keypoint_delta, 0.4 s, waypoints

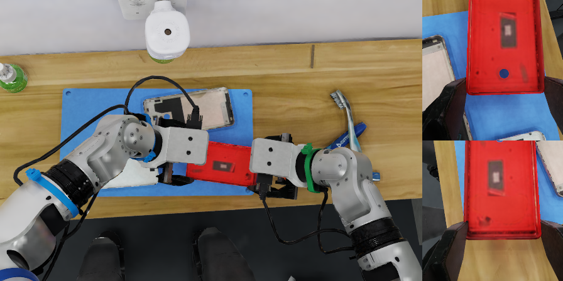R 125 812 102, -61 78 9, 13 -1 99, 63. L 20 812 115, 61 79 -7, -12 1 -99, 65. Camera 864, 6 98 18, 100 -6 0

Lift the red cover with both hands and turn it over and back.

R502475500504498540494500458 L501474500505499540495500457
